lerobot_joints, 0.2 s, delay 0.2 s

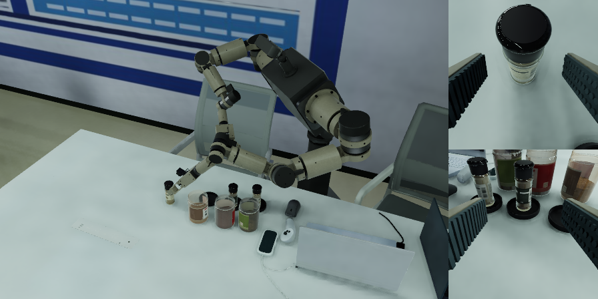R joints 18 84 136 98 126 35 132, 352 30 127, 22 91 -35, 97 -24 0, 61. L joints -21 97 121 40 134 72 21, 626 104 90, 44 -51 -74, -76 -65 0, 63. Camera 927 1531 1276, -29 -77 -56, -94 35 0
{"right_j1.pos": 18.1, "right_j2.pos": 83.8, "right_j3.pos": 135.8, "right_j4.pos": 98.4, "right_j5.pos": 126.0, "right_j6.pos": 34.7, "right_j7.pos": 131.9, "right_grip.pos": 81, "left_j1.pos": -20.9, "left_j2.pos": 97.3, "left_j3.pos": 121.2, "left_j4.pos": 39.8, "left_j5.pos": 134.1, "left_j6.pos": 71.9, "left_j7.pos": 21.1, "left_grip.pos": 83}

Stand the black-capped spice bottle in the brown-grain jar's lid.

{"right_j1.pos": 18.1, "right_j2.pos": 83.8, "right_j3.pos": 135.8, "right_j4.pos": 98.4, "right_j5.pos": 126.0, "right_j6.pos": 34.7, "right_j7.pos": 131.9, "right_grip.pos": 82, "left_j1.pos": -23.4, "left_j2.pos": 100.1, "left_j3.pos": 123.2, "left_j4.pos": 30.3, "left_j5.pos": 131.7, "left_j6.pos": 66.3, "left_j7.pos": 24.2, "left_grip.pos": 82}
